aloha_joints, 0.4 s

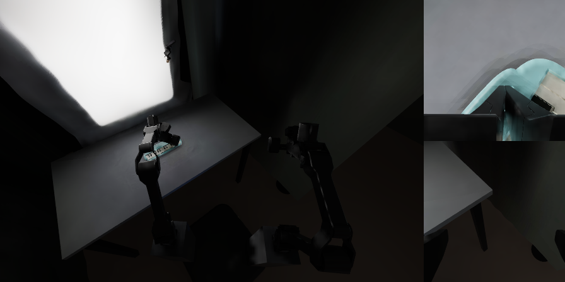R joints -1 70 75 -44 0 1, 353 -256 280, 77 -1 -64, -2 -100 -1, 86. L joints 16 130 102 -33 18 29, 542 352 43, 54 -16 -83, -29 -96 0, 0. Camera -112 38 863, 62 4 -78, 5 -100 -1
[0.282, 2.272, 1.786, -0.568, 0.311, 0.499, 0.00, -0.019, 1.219, 1.302, -0.773, -0.006, 0.010, 1.00]

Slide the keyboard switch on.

[0.273, 2.292, 1.814, -0.580, 0.318, 0.494, 0.00, -0.019, 1.219, 1.302, -0.773, -0.006, 0.010, 1.00]
